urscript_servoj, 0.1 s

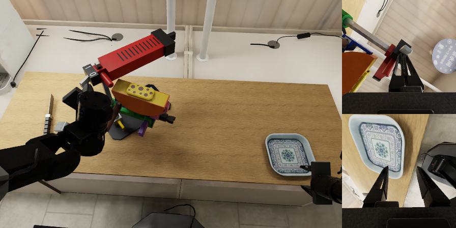R joints -18 99 -26 -7 9 68, 271 -389 95, 46 4 -88, -88 -7 -47, 48. L joints -32 100 -48 -22 50 -143, 388 233 317, 90 34 -25, 3 55 84, 0. Camera 40 -6 774, 53 4 -85, 7 -100 0
servoj([-0.3077, 1.7256, -0.4538, -0.1173, 0.1496, 1.1936]) # right
rq_move(120) # right
servoj([-0.5546, 1.7403, -0.8461, -0.3879, 0.8711, -2.5009]) # left
rq_move(255) # left

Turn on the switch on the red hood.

rq_move(118) # right
servoj([-0.5308, 1.7344, -0.8363, -0.3963, 0.8551, -2.4864]) # left
